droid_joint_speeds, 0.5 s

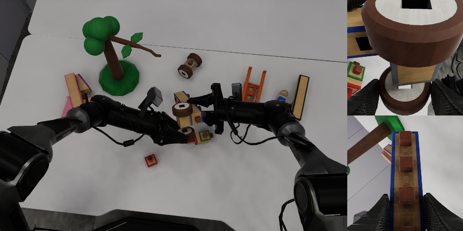R joints 11 123 -75 85 60 -3, 408 -34 144, 15 90 -41, -63 -23 -74, 31. L joints -21 117 -64 -88 62 90, 326 -11 149, -2 -94 -35, -69 -24 68, 51. Camera 108 -23 870, 34 5 -94, 15 -99 0

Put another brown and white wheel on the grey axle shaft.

[0.00, 0.00, 0.00, 0.00, 0.00, 0.00, 0.81, 0.00, 0.00, 0.00, 0.00, 0.00, 0.01, 0.60]
